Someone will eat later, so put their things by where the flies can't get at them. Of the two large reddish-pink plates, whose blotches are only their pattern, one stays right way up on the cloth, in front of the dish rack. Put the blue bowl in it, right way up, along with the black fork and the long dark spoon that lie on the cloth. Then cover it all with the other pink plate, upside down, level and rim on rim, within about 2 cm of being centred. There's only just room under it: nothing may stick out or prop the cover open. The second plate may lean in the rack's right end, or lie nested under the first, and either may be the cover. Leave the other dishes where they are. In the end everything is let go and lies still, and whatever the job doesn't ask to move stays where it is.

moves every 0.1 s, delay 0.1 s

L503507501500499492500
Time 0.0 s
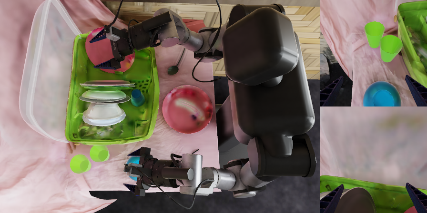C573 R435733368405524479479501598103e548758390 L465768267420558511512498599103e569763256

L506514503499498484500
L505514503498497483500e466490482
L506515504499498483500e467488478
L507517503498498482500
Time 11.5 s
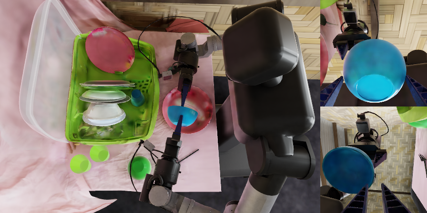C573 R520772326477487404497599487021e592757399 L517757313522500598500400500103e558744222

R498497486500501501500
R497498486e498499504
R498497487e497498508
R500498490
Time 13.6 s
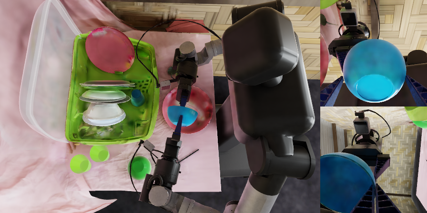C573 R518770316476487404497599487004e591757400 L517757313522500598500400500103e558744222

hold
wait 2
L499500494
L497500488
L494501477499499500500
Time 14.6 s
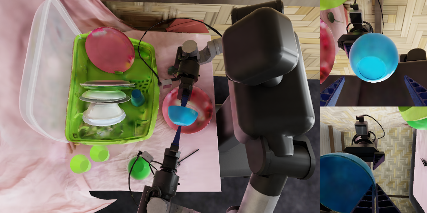C573 R520774321470495405500600495004e596754402 L516758301521508598497400509094e558739217

R512510518509506496496 L500510491490498498487
R514514523512508496496 L501513491486497497488
R513511520509506497496 L502511493489497498493
R512511520508506496496 L503510493489498498486
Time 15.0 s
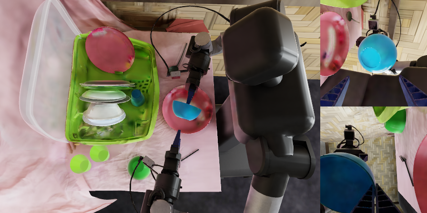C573 R525779329462510408505599508004e608746407 L516762298518522596494403523082e560733212

R514515524511508495496 L502513490486497497487
R512511519509507496496 L502510492489498498493
R511511518510506496496 L503512492488498497487
R513516522514507494496 L503516490483497496488e503486492
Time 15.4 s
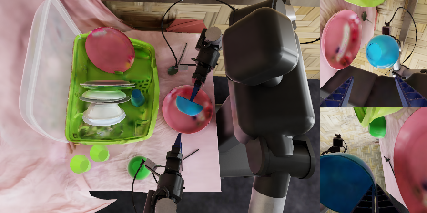C573 R530785337454526415513597522004e617737409 L517766295516538591488409540065e562727208

R513517519515505492496 L504516489482497496481e501484492
R511514514515503492496 L503514489483497497486
R508512508515500492496 L503515489482497497481
R507512503515499491496e497497508 L503515490483496497487
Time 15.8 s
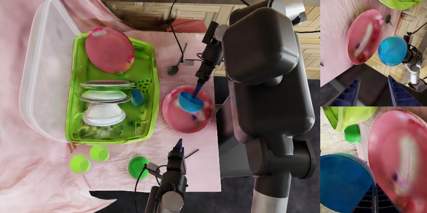C573 R535794345455552427528586543004e621730412 L519773291515560579480424562041e561721205

R504511500515498492496e495507499 L503516491483496498489
R504511500515498492496 L503516491483495499494
R503510500515498492496 L503515493483494500500
R503510500515498491496 L503517494483493500500
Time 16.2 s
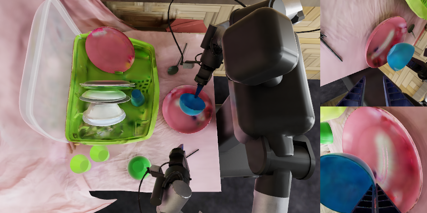C573 R538801347465574442538567563004e619733412 L521779287511577562472442577030e559715203

R500504498508499496496 L503516495484493500500
R498498495 L503516495484494501500
R500499498 L503516495484494501500
R500498498 L504516496484493500500
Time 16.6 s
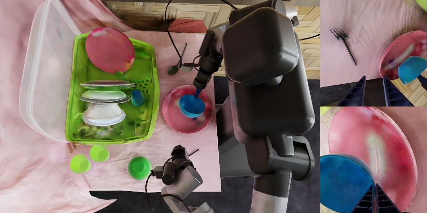C573 R538802347468579448540561568004e616737410 L522787285505590543463462585030e555714205

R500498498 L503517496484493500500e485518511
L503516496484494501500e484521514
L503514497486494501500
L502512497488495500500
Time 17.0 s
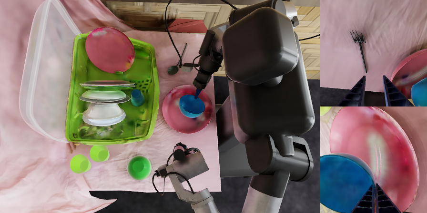C573 R538802346468579447540561568004e616737410 L523793283501598521454482587030e549720209

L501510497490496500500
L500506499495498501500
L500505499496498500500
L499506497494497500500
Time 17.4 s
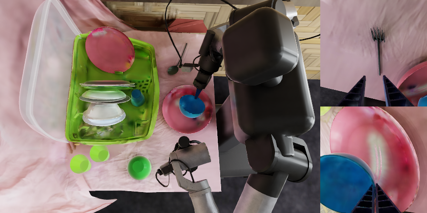C573 R538801346468579447540562568004e616737410 L525796283501599511450491586030e545725214

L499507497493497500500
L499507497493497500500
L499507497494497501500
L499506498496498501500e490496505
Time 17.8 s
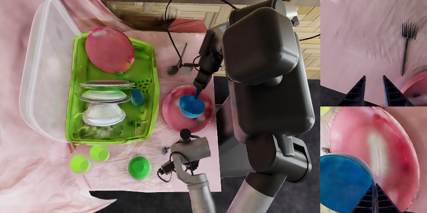C573 R538801346468579447540562568004e616737410 L525799282500600502446498584030e542727217

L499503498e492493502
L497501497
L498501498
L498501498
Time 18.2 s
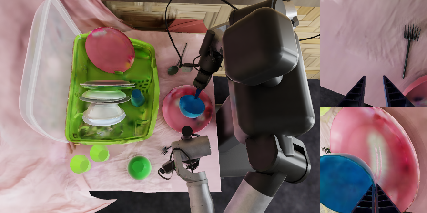C573 R538801346468579447540562568004e616737410 L525799282500600500446499584030e540726218

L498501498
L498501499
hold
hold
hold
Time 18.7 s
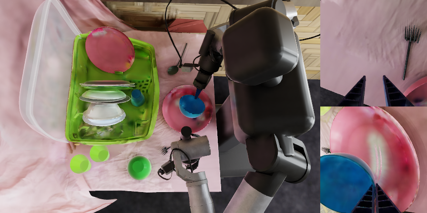C573 R538801346468579447540562568004e616738409 L524799281500600500446500584030e539727219

hold
R500508501503500498496 L490505510
R499516502506500496496 L481510520
R498512500504500497496 L484508516
R499507499501500499508 L484508515499500500492
R500508500 L480510521499500500492e479501523
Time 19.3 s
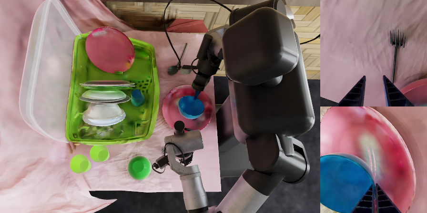C573 R538806347472583452543556571004e614741408 L518803289499600500446500584027e534729225

R500506500 L485508516e483497517
R499502499500500500514 L489513510500500500495
R498499499500500500505 L491520511500500499495
R497495496500500500504 L494521508
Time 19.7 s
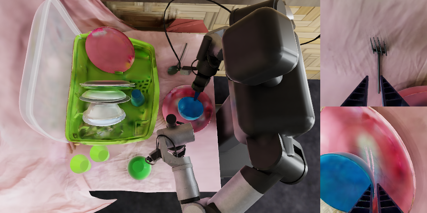C573 R537807346472583452543556571013e613742407 L512809295500600500446500584019e530731231

R495491493 L497519502
R494488491500499501507 L501513500
R494488492499499501506 L502508500
R497485498494500504500 L501504501
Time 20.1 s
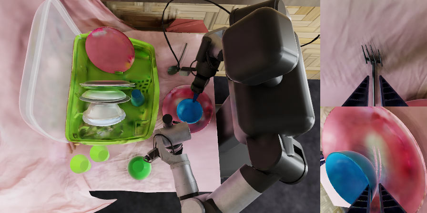C573 R536803343472583451542556571018e613742407 L511814295499600500446500584019e530733234

R501483504490500507500 L502502500
R500489517492505504500 L502501501500500500481
R496494523495509500500 L502501501500500500481
R490499528499513496500 L502501500500500499493
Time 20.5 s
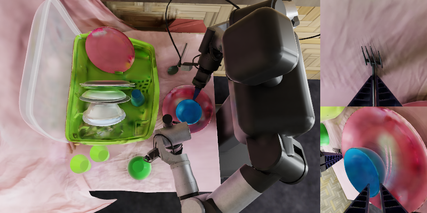C573 R535797347464574443542568560018e617736410 L511814295499600500446500584004e530733234

R486502530502516493500 L502501500
R484502529503517493500 L502485500
R483501528503516493500 L502470501
R489500517501509496500 L496476502
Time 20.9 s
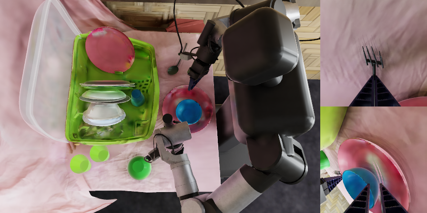C573 R530798359460580454564560549018e618736409 L512809295501600499446501584004e529732234

R488500518502509497505 L497481505500497501496
R486501525502515494505 L500477508500492501496
R483501529503517493500 L498477518501488502496
R483501529503516493500 L500482523501484501496e486493515
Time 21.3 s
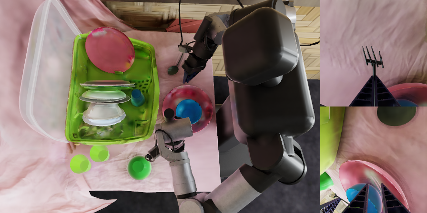C573 R525799368460584464577552537023e615740408 L512801299500600499436500577004e526730236

R485500528502516495500 L501484525501483500496e484491517
R488501529502517496500e495510491 L500486524500483500496
R493503530502518496500e499508488 L500489524500483500496
R495502530502518497500 L499491525500482501496
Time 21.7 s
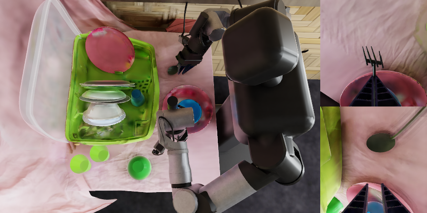C573 R520799379459588476587546517023e613744405 L513796309501600500418501557004e521728243

R498503530502518497500 L497495525500482501496e487491522
R500503530502519497500 L496497526500482500496e486488522
R501503530502519498500 L494500525499482501496
R501503529502518498500 L496502526500482500496
